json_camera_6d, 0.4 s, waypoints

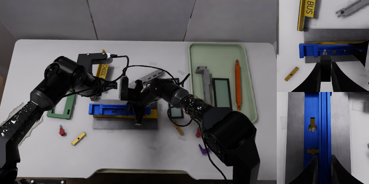R -37 56 898, -50 30 81, 2 -93 36, 14. L -136 -3 766, 12 20 97, 99 -4 -11, 12. Camera 929, 1 -37 -93
{"right": {"position": [-0.037, 0.056, 0.898], "rotation": [-0.864, -0.196, -0.464, 0.018, -0.932, 0.361], "gripper": 0.014}, "left": {"position": [-0.136, -0.003, 0.766], "rotation": [-0.017, -0.979, 0.204, 0.993, -0.040, -0.112], "gripper": 0.012}}

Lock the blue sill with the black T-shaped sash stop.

{"right": {"position": [-0.038, 0.059, 0.904], "rotation": [-0.864, -0.202, -0.462, 0.019, -0.928, 0.372], "gripper": 0.000}, "left": {"position": [-0.136, -0.003, 0.765], "rotation": [-0.017, -0.979, 0.204, 0.993, -0.040, -0.112], "gripper": 0.000}}
